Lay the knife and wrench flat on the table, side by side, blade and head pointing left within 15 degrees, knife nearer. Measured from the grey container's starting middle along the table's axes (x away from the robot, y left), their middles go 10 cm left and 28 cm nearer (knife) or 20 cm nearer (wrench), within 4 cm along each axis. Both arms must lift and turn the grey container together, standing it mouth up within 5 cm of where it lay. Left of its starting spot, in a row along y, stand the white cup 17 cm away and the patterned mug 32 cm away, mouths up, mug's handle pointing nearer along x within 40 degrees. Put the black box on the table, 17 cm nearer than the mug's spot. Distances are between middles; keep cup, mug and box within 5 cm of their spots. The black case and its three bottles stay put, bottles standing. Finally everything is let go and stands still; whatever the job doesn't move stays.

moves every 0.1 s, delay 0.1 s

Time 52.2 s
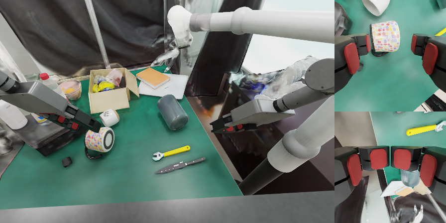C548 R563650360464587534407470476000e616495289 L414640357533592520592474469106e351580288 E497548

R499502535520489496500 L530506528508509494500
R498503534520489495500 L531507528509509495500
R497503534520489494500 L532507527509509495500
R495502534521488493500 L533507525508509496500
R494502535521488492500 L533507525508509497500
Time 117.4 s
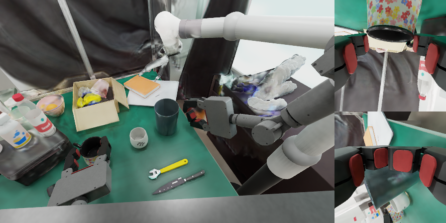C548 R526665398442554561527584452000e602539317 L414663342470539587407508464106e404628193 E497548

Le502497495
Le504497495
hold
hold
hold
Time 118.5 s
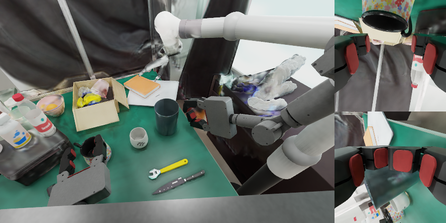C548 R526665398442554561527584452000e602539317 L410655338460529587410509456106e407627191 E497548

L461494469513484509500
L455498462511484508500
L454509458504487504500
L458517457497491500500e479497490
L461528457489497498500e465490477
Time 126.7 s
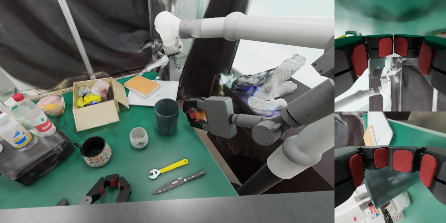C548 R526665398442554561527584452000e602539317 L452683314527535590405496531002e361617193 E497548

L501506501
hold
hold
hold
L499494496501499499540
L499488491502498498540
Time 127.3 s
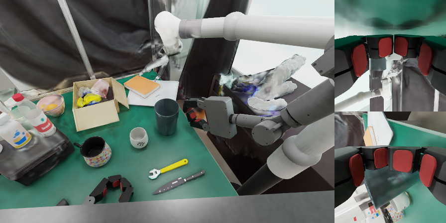C548 R526665398442554561527584452000e602539317 L452685314527535590405496530007e364617191 E497548

L494485478506496496540
L489484467508494494540
L478483462508495493540e500490486
L467484461508496494531e492486488
L457487466506500497516
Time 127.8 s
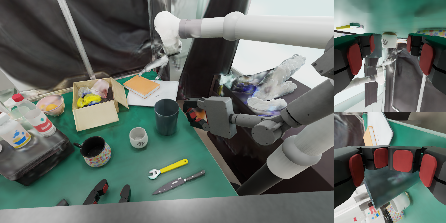C548 R526665398442554561527584452000e602539317 L445677300522522595403502522096e363614188 E497548

L452488472503503499505
L447491479500505502500
L446493484498507503500
L448496489497508503500
L450498493496509504500
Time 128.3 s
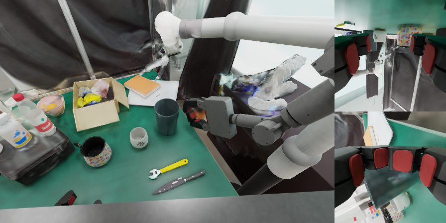C548 R526665398442554561527584452000e602539317 L419672288529520593405501530106e342599195 E497548

L453501498495509505500
L456503501495509505500
L462507504495509505500
L466511506495509505500e484480555
L480513506496506503500
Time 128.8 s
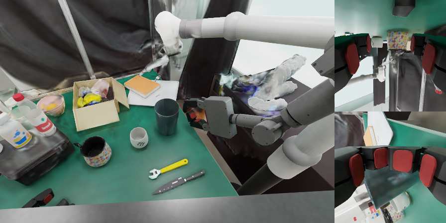C548 R526665398442554561527584452000e602539317 L396674288542531585411497545106e325583218 E497548

L491513506498503502500
L497507503
L499503501
hold
hold
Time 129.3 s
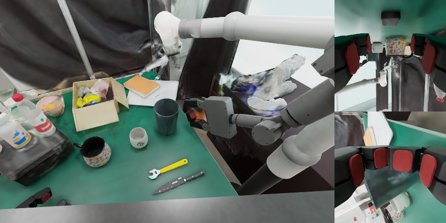C548 R526665398442554561527584452000e602539317 L392678289544535583413496549106e323581225 E497548

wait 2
L500503500
L500506500
L500511499
L500514499
L500514500501499500500
L500512500
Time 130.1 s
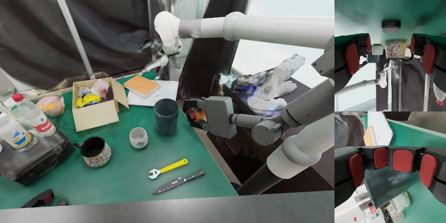C548 R526665398442554561527584452000e602539317 L392683289544535583413496549106e324583221 E497548

L501508500
L501505501
L500502501
hold
hold
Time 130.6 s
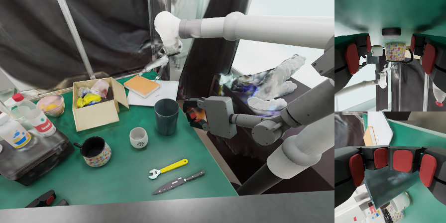C548 R526665398442554561527584452000e602539317 L392686289544534583412495548106e326586218 E497548

hold
L500500500500500499460
L500501500499500499460
L500501500500500500460
L500500500500500500460
L500500500500500500465
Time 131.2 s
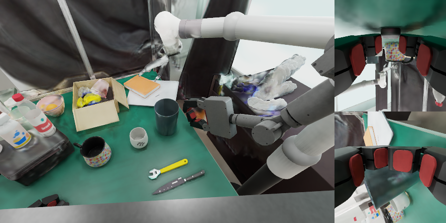C548 R526665398442554561527584452000e602539317 L392686289544534583412496548032e326586218 E497548

L500500500500500500485
L500500500500500500495
L500500500500500500495
L500500500500500500495
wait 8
L500498500
L501496500
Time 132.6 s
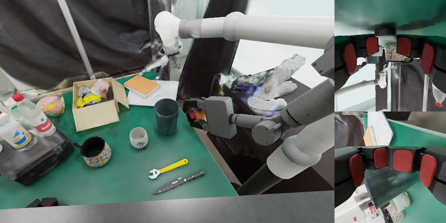C548 R526665398442554561527584452000e602539317 L392686289544534583412496548012e326586218 E497548

L510493501500498500495
L519491502500496501495
L533495506500492501495
L544501510500489501495
L549502514500489501495
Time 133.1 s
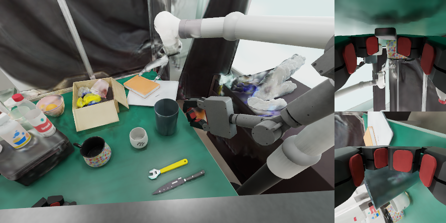C548 R526665398442554561527584452000e602539317 L403683291536534587409494541012e329588212 E497548

L550501518501490500495
L550500520500493500495
L551499522500495500495e539533475
L548499523500496499495
L548497525
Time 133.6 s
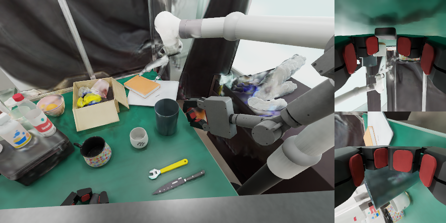C548 R526665398442554561527584452000e602539317 L429683300524534591404493528012e347605194 E497548

L545497525499500499495
L543498525
L533503521499500499495
L525506516
L513508508e516506495
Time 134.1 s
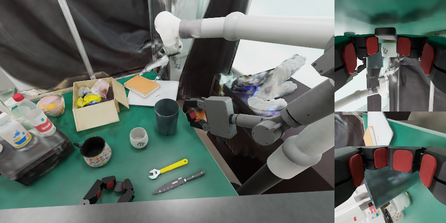C548 R526665398442554561527584452000e602539317 L449683312524535591404495527012e363616190 E497548

L505507503e509501494
L501505501
hold
hold
hold
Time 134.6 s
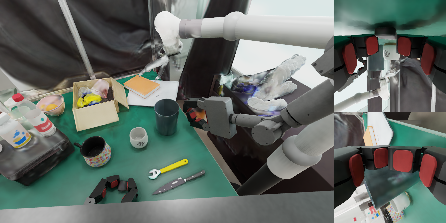C548 R526665398442554561527584452000e602539317 L452686314524535590404495527012e367618190 E497548

L500500500500501499540
L500499500500501499540
L500498501500500500540
L501497503500500500540e505498493
L501496502500500500540e504497492
L501495499500500500524
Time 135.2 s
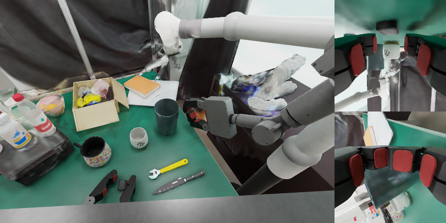C548 R526665398442554561527584452000e602539317 L452684315524535591404496527089e368618189 E497548

L499494497500500500508
L498494495
L501488503500501498500
L504482511501501496500
L510475535501500491500
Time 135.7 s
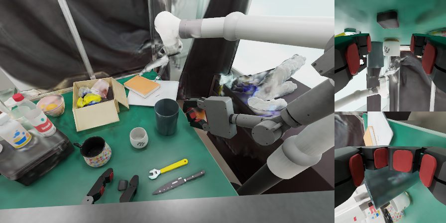C548 R526665398442554561527584452000e602539317 L452679315525534591404497527106e368617188 E497548

L515470556501500487500
L515471561501499486500
L514475557500500487500
L513476557499500486500
L511475559499500486500
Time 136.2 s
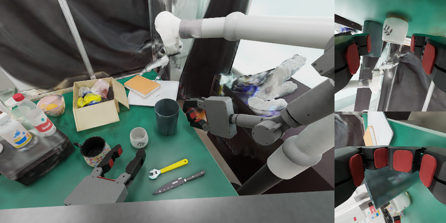C548 R526665398442554561527584452000e602539317 L459666342531528591405518527106e371625199 E497548

L511476558498500486500e502517550
L509476557497500486500e498514556
L507477554496500487500
L505478552495500488500
L502480548494500488500
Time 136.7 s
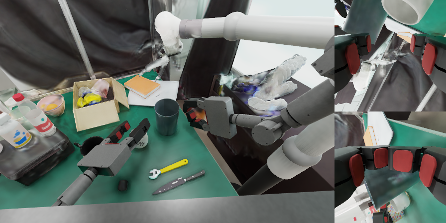C548 R526665398442554561527584452000e602539317 L464654371537524590413542524106e372632224 E497548

L500481546493500489500
L497483542493499490500
L495483539493499490500
L492485535490499491500e479475552
L489486532488499493500e477468555
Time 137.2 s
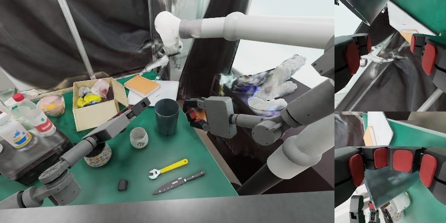C548 R526665398442554561527584452000e602539317 L464646393541529587422561517106e367627251 E497548

L484488526488498494500
L481490520487498493500
L478492513486497496500
L475493508485495498500
L472497501483495499500
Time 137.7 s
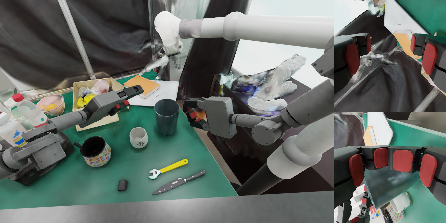C548 R526665398442554561527584452000e602539317 L455641403541545579428570498106e357609273 E497548

L468498496482495499500
L459501484479492502500e493462523
L452504475477489505500e501464525
L451509465476488506500
L450509460477488506500
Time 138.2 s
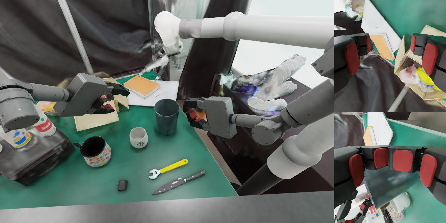C548 R526665398442554561527584452000e602539317 L436643396528573562428559463106e353589287 E497548

L451510458479488507500
L454511458481488507500
L457512456483488508500e509491509
L457513455484488508500e510498507
L459515454485487508500
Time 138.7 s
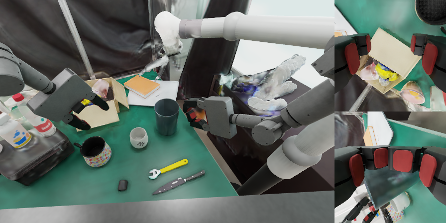C548 R526665398442554561527584452000e602539317 L412650373506593535434530432106e356576295 E497548

L459516453485487509500
L462515455487489508500
L464516457489490507500e501511497
L476511473493492505500e505513499
L489506489496495503500
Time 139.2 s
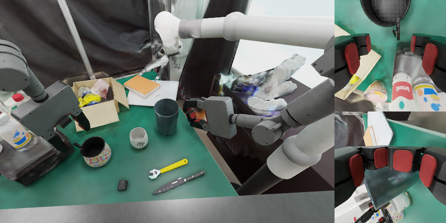C548 R526665398442554561527584452000e602539317 L393658350488599511446503416106e359577296 E497548

L496502498498497501500
L498500500
L498499501
L498499501
L498499501
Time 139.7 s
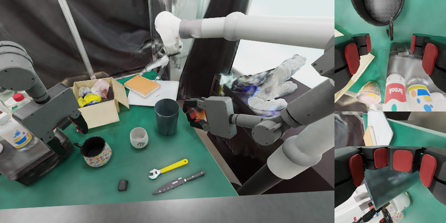C548 R526665398442554561527584452000e602539317 L392659349486599508449500414106e361578297 E497548

L498500501
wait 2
L499501500
L499503500499500501500
L499506499497499502500
L500508499496499503500
L500508500495500503500e520507508
L499508500495500503500e520508507
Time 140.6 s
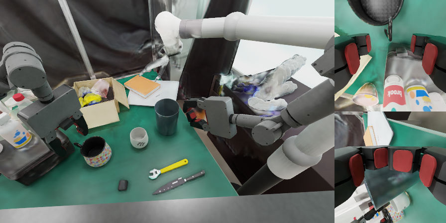C548 R526665398442554561527584452000e602539317 L391662348483599503451495413106e364578299 E497548

L499508499496499502500
L499508499496499502500
L500508500496499503500
L501507501497499503500e518504505
L500507500497499502500e517506504
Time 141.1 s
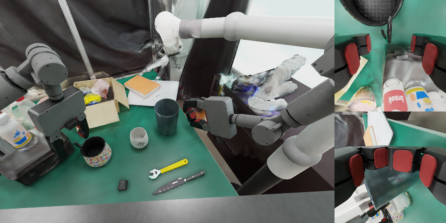C548 R526665398442554561527584452000e602539317 L391666348479598495453485413106e373579303 E497548

L499507499496499502500
L500507500496500502500
L500507500497500502500
L500505500498500502500
L500504500498500501500
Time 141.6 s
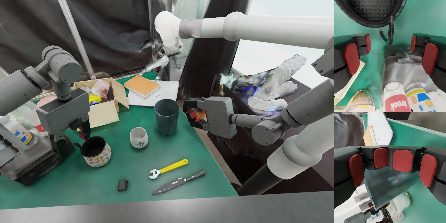C548 R526665398442554561527584452000e602539317 L390670347475596489454478414106e380579305 E497548

L500503501e510505501
Le509507500
hold
hold
hold
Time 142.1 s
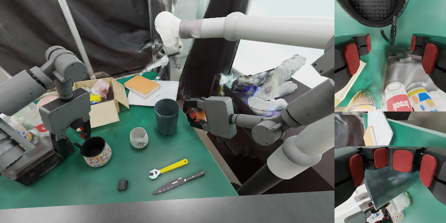C548 R526665398442554561527584452000e602539317 L390670348474596488455477414106e383580305 E497548

hold
L500500500500500500460
L500500499500500500460
L500501500500500500460
L499501500499500500460
L500500500500500500486
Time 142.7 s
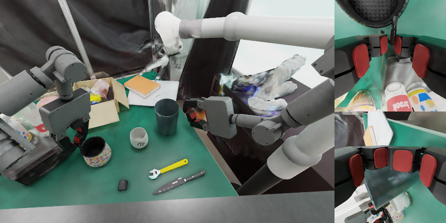C548 R526665398442554561527584452000e602539317 L390670348474596488454477414025e383580305 E497548

L500500500500500500471
L500500500500500500495
hold
hold
hold
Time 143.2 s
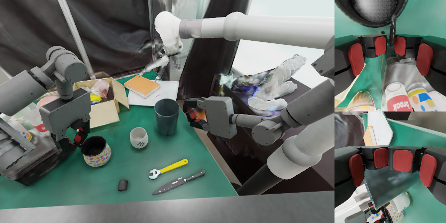C548 R526665398442554561527584452000e602539317 L391670348474596488454477414003e383580305 E497548

L500501500
hold
L499502500
L499503499
L499505499
L499506499
L498506499
L498506499
L499503500
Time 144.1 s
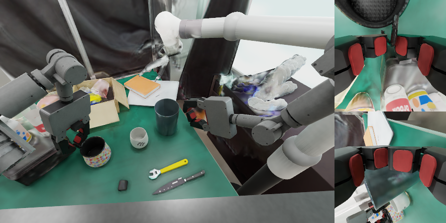C548 R526665398442554561527584452000e602539317 L390672348474596488455477414003e383582305 E497548

Le505503500
Le505503500
hold
hold
hold
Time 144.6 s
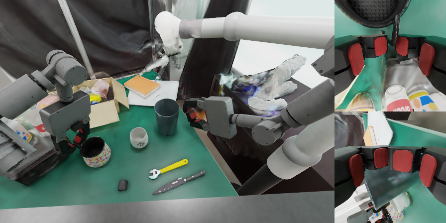C548 R526665398442554561527584452000e602539317 L389673348474596488454477414003e383583304 E497548

L500501497500496500498
L500501494500493500498
L501501488500486500498
L501500483500480500498
L503500480500477501498
L506500479500475500498
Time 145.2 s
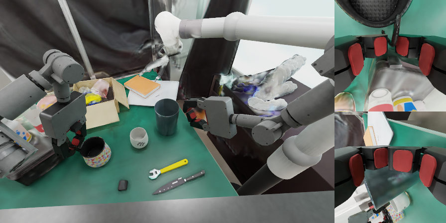C548 R526665398442554561527584452000e602539317 L389673343478596482476477406003e383585303 E497548

L509501479500474500498
L511501480500474500498
L514500481499474500498
L516501481499474500498e494506496
L519501483500474500498e492507495
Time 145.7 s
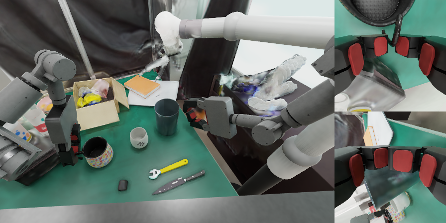C548 R526665398442554561527584452000e602539317 L395673332488596474523477405003e383589301 E497548

L520500484500474500498
L522500486500474500498
L524501488500474500498
L526501490500474500498e498511493
L527501492500474500498e496510493
